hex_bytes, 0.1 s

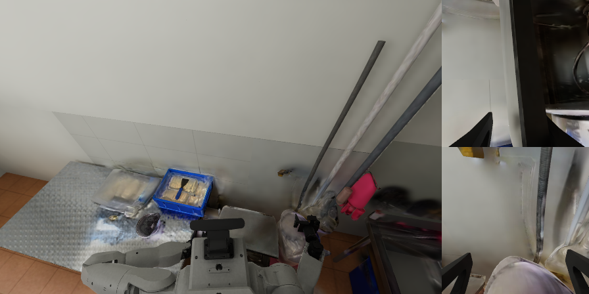R 474 1121 489, 10 27 96, 99 1 -11, 89. L -71 1246 425, 77 38 51, -20 91 -38, 41. Camera 1424, -2 71 70, 100 3 0

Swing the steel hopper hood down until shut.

80080080080080080000280D9277FC82F81588F8F2
